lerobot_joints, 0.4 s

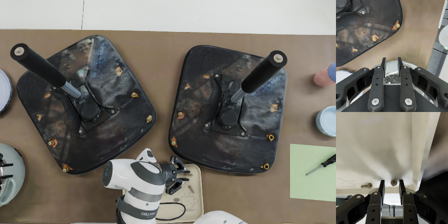R joints 34 33 24 -99 -28 85 -12, 336 -68 18, -11 -71 -70, 99 -15 0, 27. L joints 1 -33 0 -133 -1 100 91, 377 439 273, 0 -1 -100, -100 -7 0, 26. Camera 450 15 874, 15 -1 -99, 1 -100 1
{"right_j1.pos": 33.6, "right_j2.pos": 33.1, "right_j3.pos": 24.2, "right_j4.pos": -99.4, "right_j5.pos": -27.7, "right_j6.pos": 84.9, "right_j7.pos": -12.2, "right_grip.pos": 31, "left_j1.pos": 0.7, "left_j2.pos": -33.0, "left_j3.pos": 0.4, "left_j4.pos": -133.4, "left_j5.pos": -0.8, "left_j6.pos": 100.4, "left_j7.pos": 90.5, "left_grip.pos": 30}

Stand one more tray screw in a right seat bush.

{"right_j1.pos": 33.7, "right_j2.pos": 33.9, "right_j3.pos": 24.2, "right_j4.pos": -98.1, "right_j5.pos": -27.7, "right_j6.pos": 84.4, "right_j7.pos": -12.2, "right_grip.pos": 30, "left_j1.pos": 0.7, "left_j2.pos": -33.0, "left_j3.pos": 0.4, "left_j4.pos": -133.4, "left_j5.pos": -0.8, "left_j6.pos": 100.4, "left_j7.pos": 90.5, "left_grip.pos": 29}
